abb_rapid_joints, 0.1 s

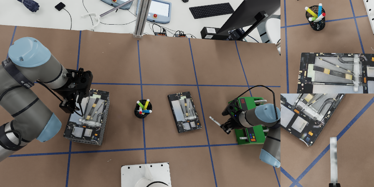R joints 32 -105 123 -68 111 23, 291 -445 104, 0 0 -100, 68 -73 0, 8. L joints -54 -102 -129 -84 -136 45, 390 308 304, -6 -25 -97, -98 19 1, 88. Camera 149 195 980, 36 -18 -92, -7 -98 17
T_ROB_R: MoveAbsJ [32.3,-105.2,123.3,-68.2,111.2,22.9], vmax, fine, tool0;
T_ROB_R: g_MoveTo 8.4;
T_ROB_L: MoveAbsJ [-54.2,-102.5,-129.2,-83.8,-136.5,44.8], vmax, fine, tool0;
T_ROB_L: g_MoveTo 87.6;

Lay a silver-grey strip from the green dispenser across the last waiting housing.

T_ROB_R: MoveAbsJ [32.7,-96.5,117.6,-71.4,111.5,2.2], vmax, fine, tool0;
T_ROB_R: g_MoveTo 0.0;
